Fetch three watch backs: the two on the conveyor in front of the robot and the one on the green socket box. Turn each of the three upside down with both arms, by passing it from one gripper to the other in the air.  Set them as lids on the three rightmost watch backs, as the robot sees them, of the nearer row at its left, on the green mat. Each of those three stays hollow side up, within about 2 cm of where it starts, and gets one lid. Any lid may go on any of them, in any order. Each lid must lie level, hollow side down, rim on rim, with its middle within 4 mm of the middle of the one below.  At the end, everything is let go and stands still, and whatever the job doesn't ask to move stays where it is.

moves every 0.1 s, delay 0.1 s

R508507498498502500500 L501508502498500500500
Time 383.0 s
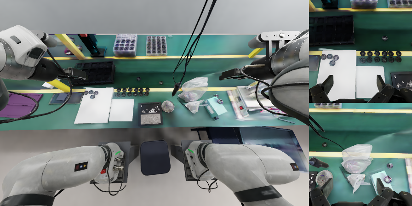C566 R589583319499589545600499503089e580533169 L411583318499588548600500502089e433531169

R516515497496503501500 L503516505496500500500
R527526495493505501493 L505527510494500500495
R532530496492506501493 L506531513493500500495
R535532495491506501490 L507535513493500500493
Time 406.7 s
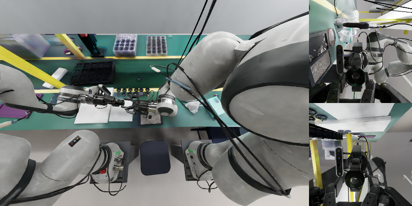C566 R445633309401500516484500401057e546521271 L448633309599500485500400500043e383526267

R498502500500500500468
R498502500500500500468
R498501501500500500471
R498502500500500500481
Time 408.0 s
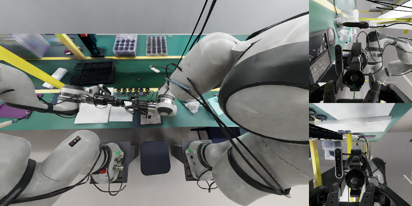C566 R445633309401500516484500401043e546522271 L448633309599500484500400500061e383526267

L475500503
R499501502502497495490 L457501509500500502500
R498503504504495490490 L449503512500500503500
R496503509506491483490 L452509525500499513500
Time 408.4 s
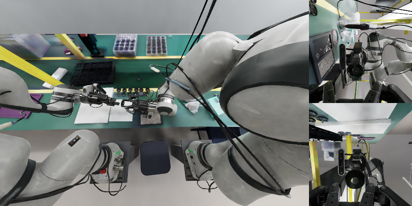C566 R445634310401504514486503401043e547521270 L436634311599502485502400500062e381527266

R496505510506490479490 L460515534501499521500
R498507512507489477490 L471516538502499526500
R498508511507489478490 L476516536501499526500
R501511512506489478490 L476520536501497526500
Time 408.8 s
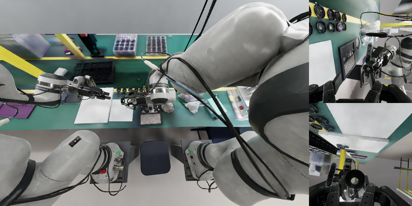C566 R444637314406533501504515401043e549516264 L420640326594533488533405498062e385524266

R503511514506489478490 L475520536502498526500
R506511515507489478490 L479515531502498522500
R507513515507489478490 L483513525501498518500
R510516516507490478490 L487510516500499512500
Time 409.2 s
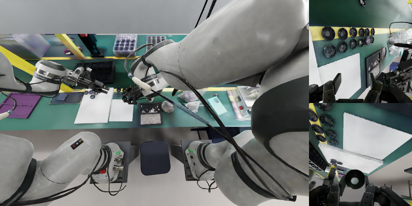C566 R446641319421561493525521406043e547516263 L411647340577563492563422498062e393520267

R512517518506490477490 L491507511500500508500
R517517519506489477490 L496503505500500503500
R520518521507489477490 L497502501
R525521524507489478490 L498501499
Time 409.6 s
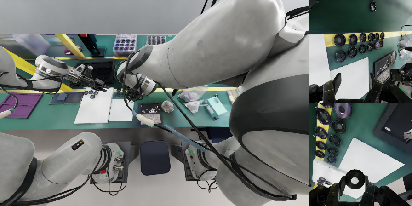C566 R452648327447584490547519414043e543519264 L408649344571570493570429498062e395520267

R528523524507489478490
R535526529507490478490
R540528531507490478490
R538526527506491481490
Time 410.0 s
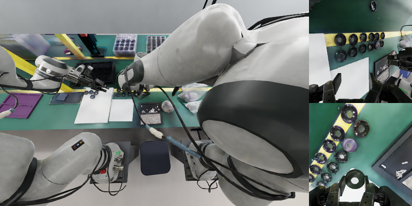C566 R465658338477597494565511425043e537523266 L408649344571570493570429498062e395520267

R532521524505492484490
R521513516504495489490
R515509511503497492490
R507504504501498497490
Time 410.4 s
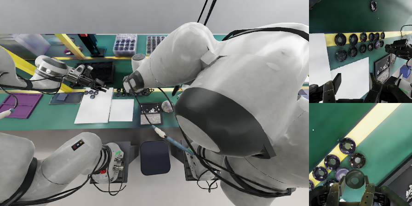C566 R477666346498600500574501433043e532528268 L407649344571570493570429498062e395520267

R503501501
hold
hold
hold
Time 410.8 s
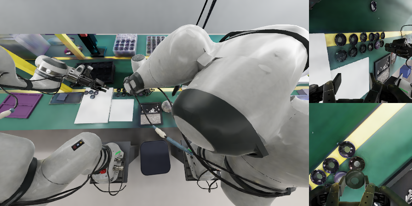C566 R478667347499600500574501433043e531529269 L407649344571570493570429498062e395520268

hold
R504504504
R508509509
R509516511
R506519510
R501515505
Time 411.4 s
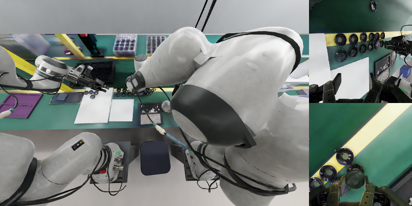C566 R481671350500600500574500433043e531531271 L407649344571570493570429498062e395520268

R500510503
R499504501
R499502501
hold
